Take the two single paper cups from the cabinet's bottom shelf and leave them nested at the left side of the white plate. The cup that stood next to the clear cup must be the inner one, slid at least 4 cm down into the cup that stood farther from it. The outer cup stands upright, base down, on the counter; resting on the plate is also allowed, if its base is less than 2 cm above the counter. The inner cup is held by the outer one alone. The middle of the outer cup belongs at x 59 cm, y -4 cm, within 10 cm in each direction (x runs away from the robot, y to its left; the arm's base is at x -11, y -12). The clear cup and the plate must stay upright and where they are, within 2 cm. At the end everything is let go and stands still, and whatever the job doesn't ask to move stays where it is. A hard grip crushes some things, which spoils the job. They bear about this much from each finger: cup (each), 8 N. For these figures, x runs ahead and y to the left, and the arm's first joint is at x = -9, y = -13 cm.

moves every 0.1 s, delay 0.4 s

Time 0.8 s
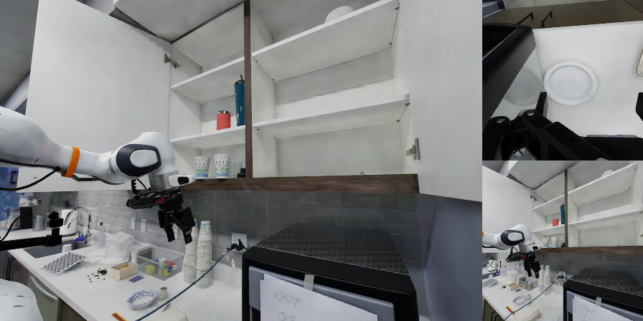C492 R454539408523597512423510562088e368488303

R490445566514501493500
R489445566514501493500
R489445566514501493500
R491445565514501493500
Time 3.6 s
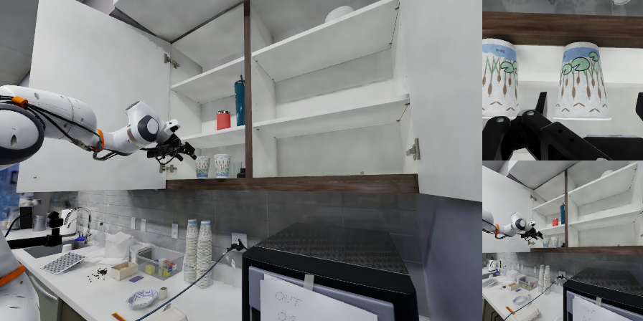C492 R438465491543553573414500551088e383475337

R504503506
R509507514500499499500
R515511525501498499500
R520513534500497499500
R517509528
R517505529
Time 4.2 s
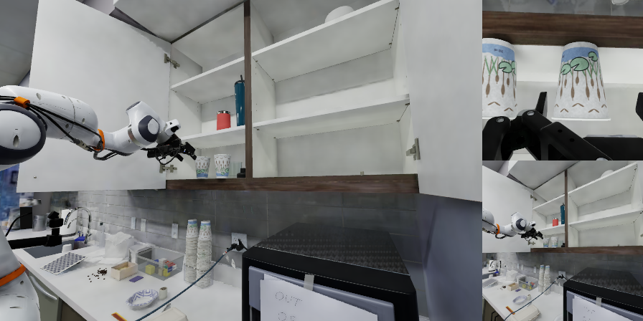C492 R438466492543553573414500550088e384475338

R516501527
R513499522
R513498520501502498500
R513497518501502498500
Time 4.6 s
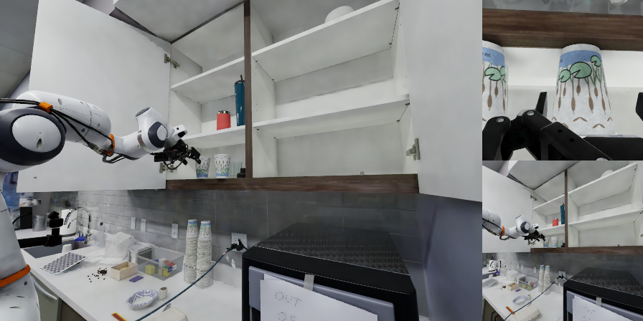C492 R442470499540554574412499548088e389474343

R510496513501503498500
R510496512501503499500
R509496511501503499500
R509497510501504499500
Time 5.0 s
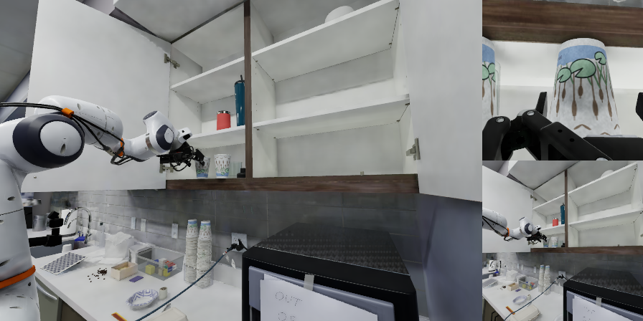C492 R445471506539554575411500546088e393474348

R508497507501504499500
R508498507501504500500
R508498507501504500500
R508498507501504500500
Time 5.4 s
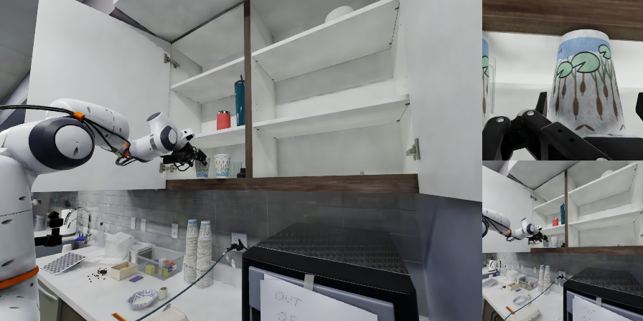C492 R447471509539554575411501545088e396475352

R508498506501504500500
R507498504501504500500
R506497502501504500500
R504497500500504500500
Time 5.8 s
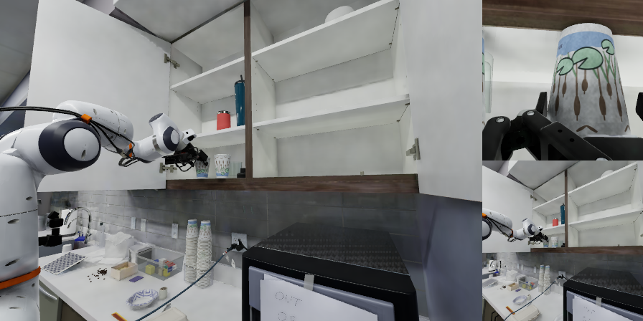C492 R448471512539553575411501545088e398475354

R504497499500504499500
R504498498500504499500
R504499498500504500500
R503500498500503500500
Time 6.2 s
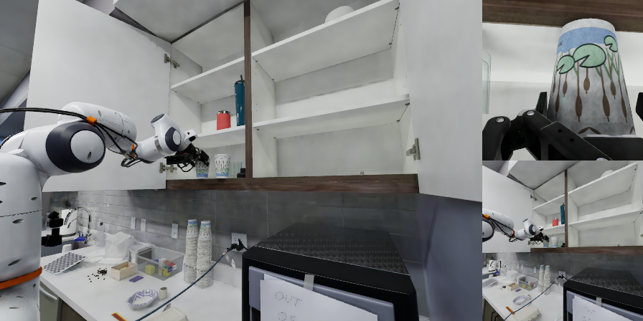C492 R449471513539553575411500545088e399475355

R502500498
R501501498
hold
hold
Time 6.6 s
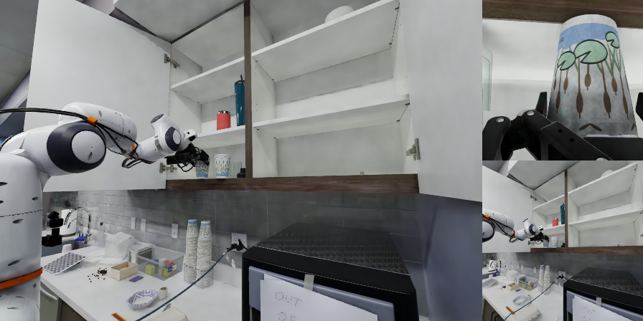C492 R450470513540552575412501547088e399475356

hold
hold
R500500499500500500494
R500500499500500500494
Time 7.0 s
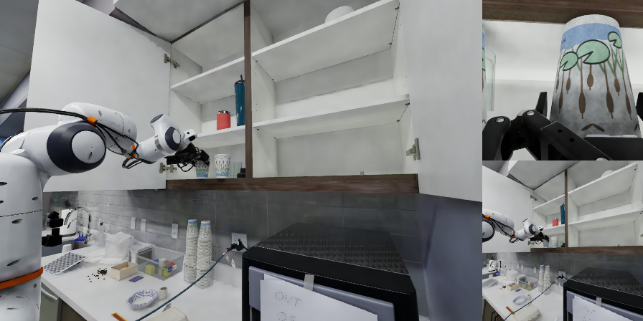C492 R450470513541553574412501548088e399475356

R500500499500500500495
hold
hold
hold
hold
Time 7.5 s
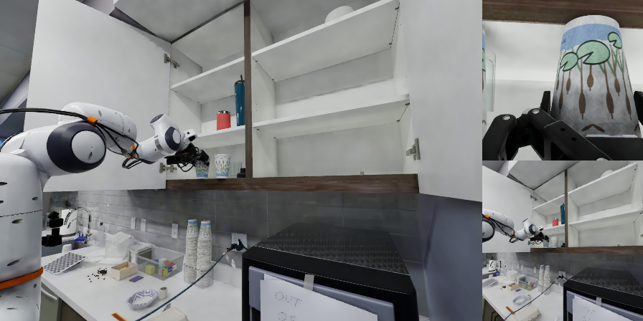C492 R450470513541553574412501548082e399475356

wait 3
R500494499
R500488499
R499482498
R498479498
R496477498
R494476497
R494483499
R495491502
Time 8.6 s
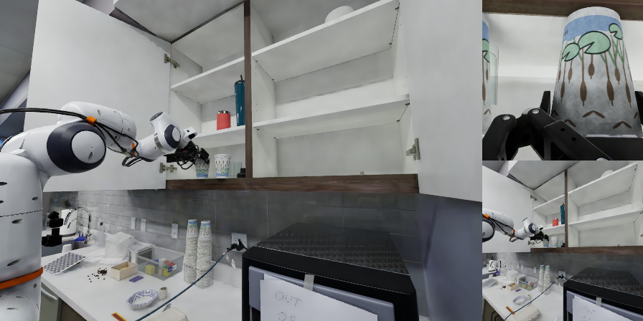C492 R450467512542552574413501549082e399475356

R496497504
R496500505
R496501505
R496501505
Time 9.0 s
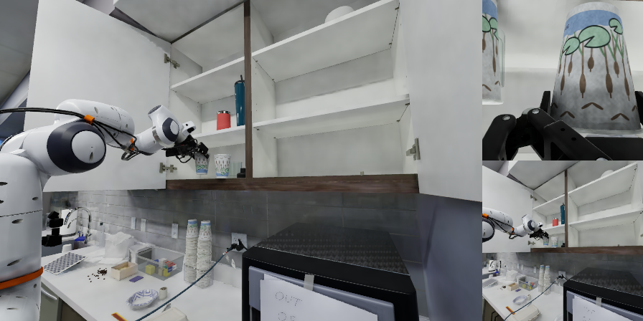C492 R450461510543552574414500550082e399475356

R496501505
R497501505
R498500504
R499500502
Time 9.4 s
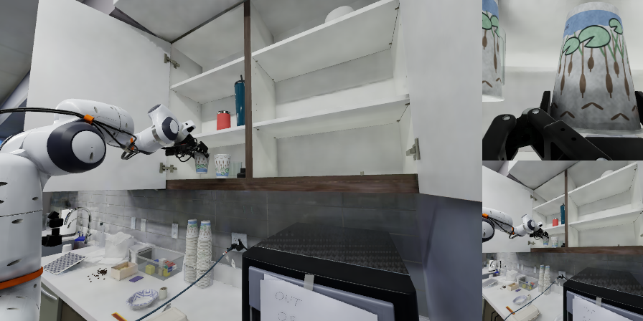C492 R450460510543552574413501550082e399476356

hold
hold
hold
hold
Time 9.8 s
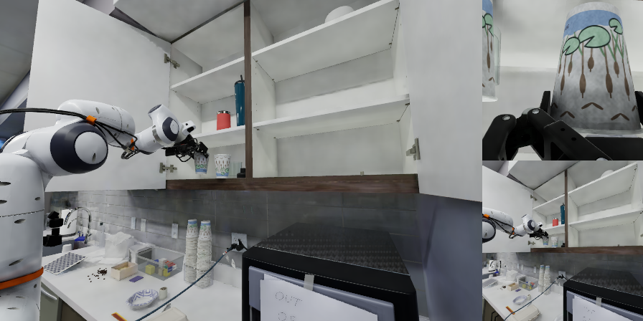C492 R449460511542553574412501548082e400476357

R495499489500498500500
R490498480500496500500
R485502467500494500500
R482507455500493499500
R482511451500493498500
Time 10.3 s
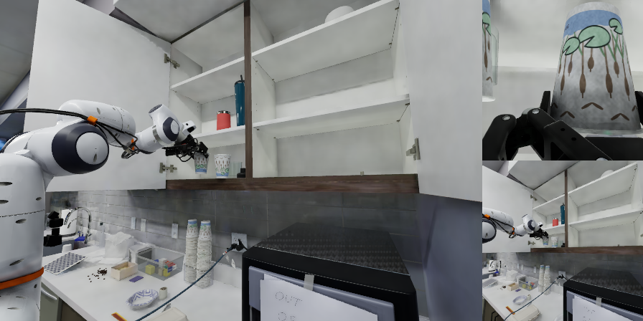C492 R449460511540553575412500547082e400476356

R488523455501491497500
R493536460502488497500
R499541467502489498500
R505548474502490498500
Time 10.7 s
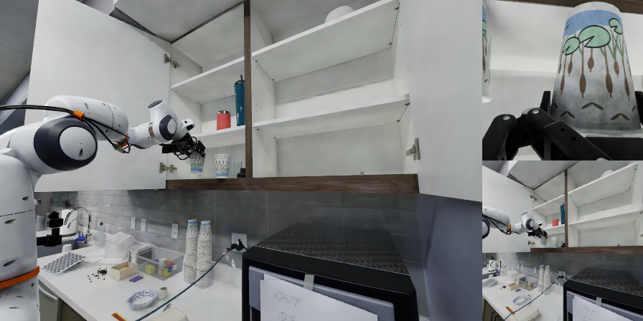C492 R443460506532555577408499539082e396475351

R508550480502491498500
R509553484503490498500
R508542486503493498500
R509542486502493498500
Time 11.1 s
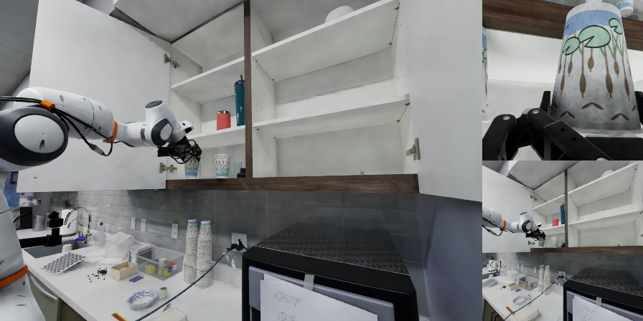C492 R440467497521555581403499526082e391474340

R508543486502492499500
R508546486503491499500
R509538486503494499500
R510540487502493498500
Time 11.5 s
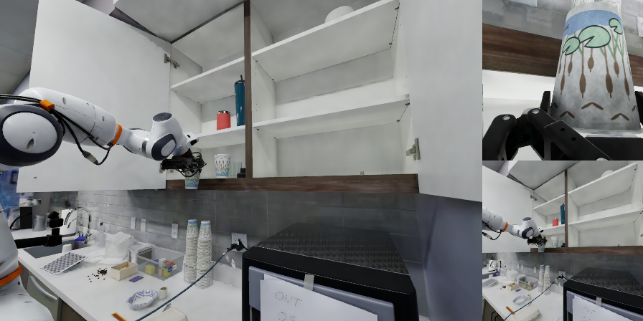C492 R441481495511555583401500514082e393474336

R511542488502492498500
R512546489502491499500
R513539491502493499500
R515540494502494499500
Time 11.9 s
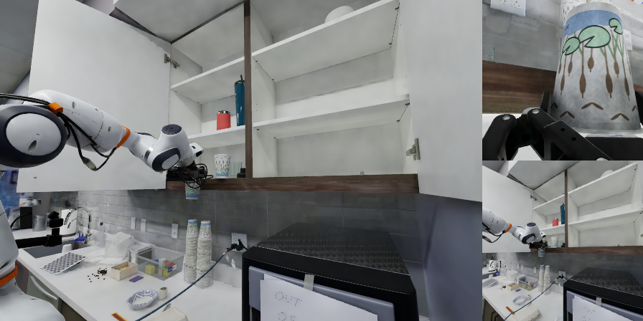C492 R442493494501555584400499502082e397474334

R515542497501495499500
R517548499500494499500
R516541498500496499500
R518541500
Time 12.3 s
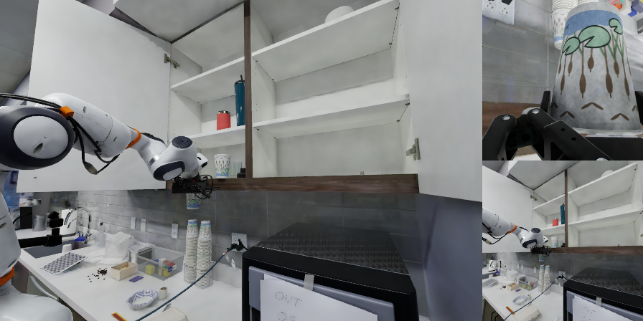C492 R444505493492554584400499491082e401474333

R520542502
R522546504
R521539503
R524540505
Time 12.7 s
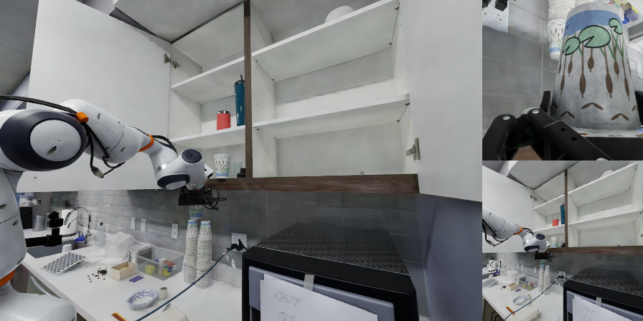C492 R447516494486553584401500484082e404474337

R526539508
R530540511
R527534510
R527536510
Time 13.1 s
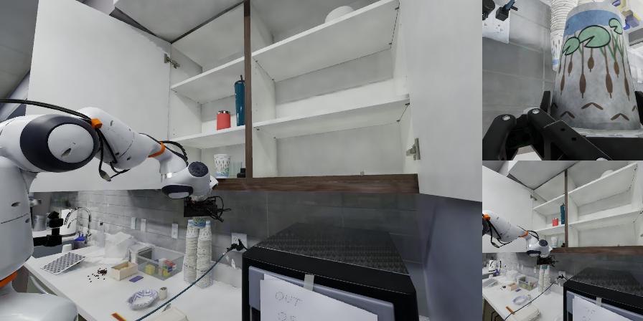C492 R451527497485552584402500482082e406474343

R526539509
R527544509
R525538506498503500500
R525540504498503499500
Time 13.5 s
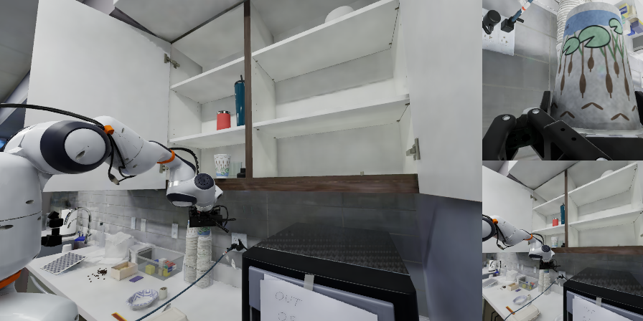C492 R455538500485552584402500482082e407475351

R525542502499503499500
R525547501499503500500
R524541498498503500500
R524544496498503500500
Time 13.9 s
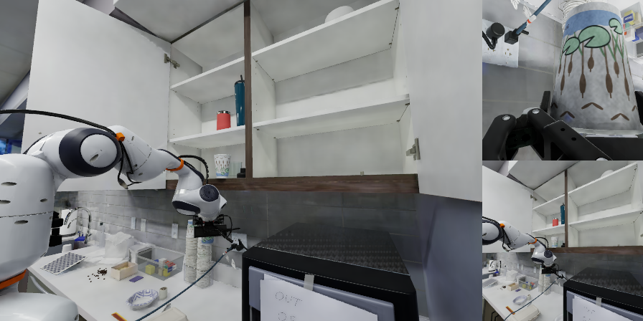C492 R459548504485552584402500482082e408477359

R522545495499504500500
R522550493499504500500
R520543492498504500500
R519545491498503500500
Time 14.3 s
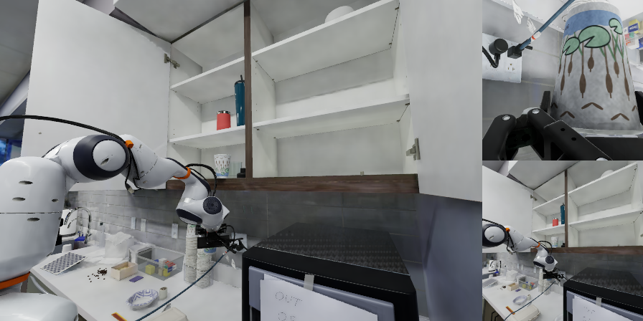C492 R462560506485552584402501482082e409480367

R517546491498503500500
R517550490498504500500
R516543490498504500500
R515546489498504501500
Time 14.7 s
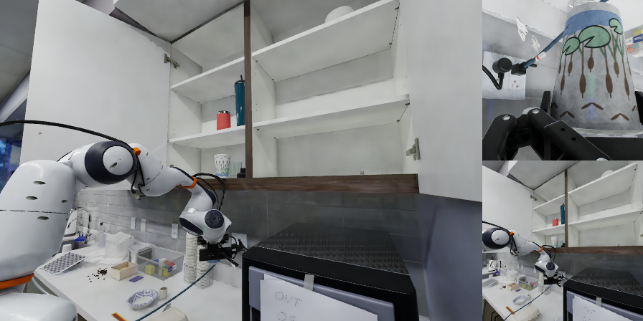C492 R464572506486552584401501483082e410483374

R515547489498503501500
R516552489498503501500
R515544489498503501500
R515546489498504501500
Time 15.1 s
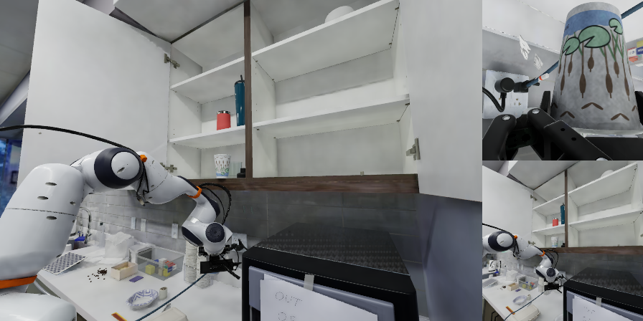C492 R466584506487552584401501484082e411486380

R515548489498504500500
R514552489498504500500
R514545489498503501500
R513547489498503501500
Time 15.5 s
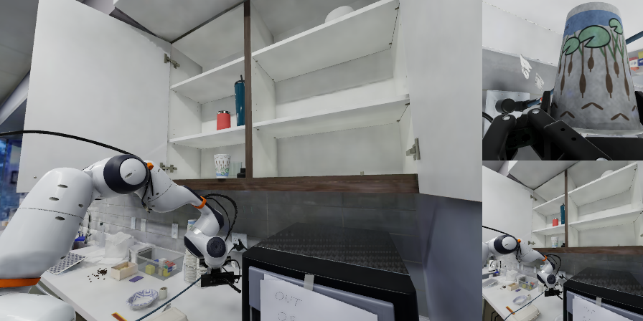C492 R467596505487552585401501484082e413490386

R514549489498503501500
R513549489498504501500
R512550489497503501500
R511547489497503501500
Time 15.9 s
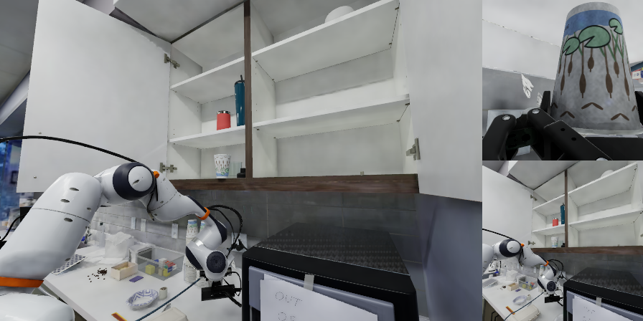C492 R468608505488552585401502485082e415495392

R511541489497503501500
R511536489498503501500
R510528489498503501500
R510524489498503502500
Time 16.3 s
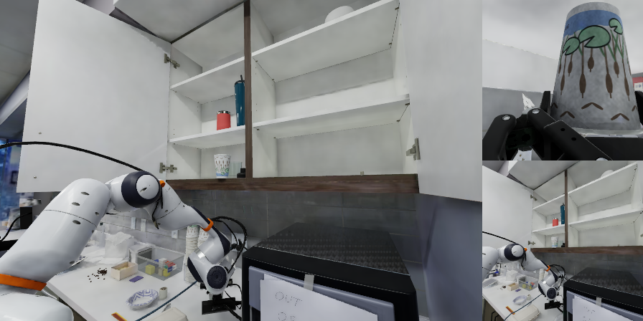C492 R469620504488551585401502485082e417501397

R509520489498503502500
R509518489498503502500
R509518488498503501500
R509518488497503501500
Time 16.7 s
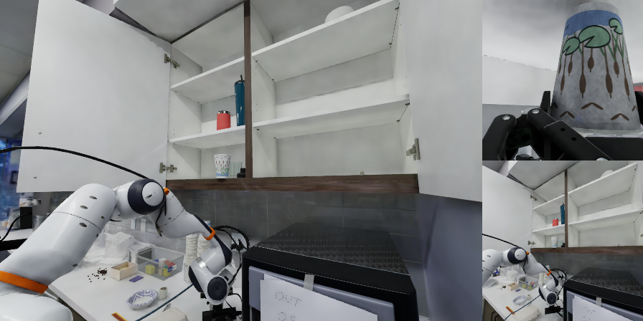C492 R469628505488552585401502485082e418507401

R509518488497503501500
R508517488497504502500
R508515488498504502500
R508513487498503502500
